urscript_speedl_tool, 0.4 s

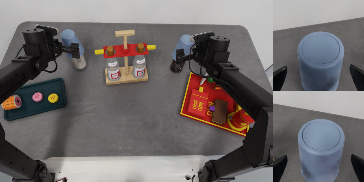R 236 562 499, -25 51 82, 96 0 29, 92. L -276 564 514, 20 51 84, 97 -1 -23, 91. Camera 747, 3 89 46, 100 -3 0

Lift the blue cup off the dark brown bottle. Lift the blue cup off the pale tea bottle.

speedl(in_tool([0.000, 0.001, 0.061, 0.00, 0.00, 0.00]), a=5) # right
rq_move(12) # right
speedl(in_tool([0.000, 0.000, 0.063, -0.01, 0.00, 0.00]), a=5) # left
rq_move(12) # left
